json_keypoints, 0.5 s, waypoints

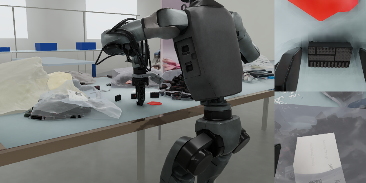R 243 -272 185, 73 33 -60, 40 -92 -2, 82. L 201 95 13, -3 0 -100, -85 53 3, 52. Camera -640 752 242, 78 -60 -18, -61 -79 0
{"right": {"points": [155.6, -311.7, 256.4, 222.8, -225.2, 185.7, 263.4, -318.5, 183.3]}, "left": {"points": [204.8, 95.6, 132.8, 170.3, 114.3, 13.8, 231.5, 75.9, 12.0]}}

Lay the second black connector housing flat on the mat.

{"right": {"points": [155.6, -311.7, 256.5, 222.8, -225.2, 185.8, 263.4, -318.5, 183.5]}, "left": {"points": [206.3, 95.6, 133.5, 185.7, 106.7, 13.7, 223.7, 82.8, 13.4]}}
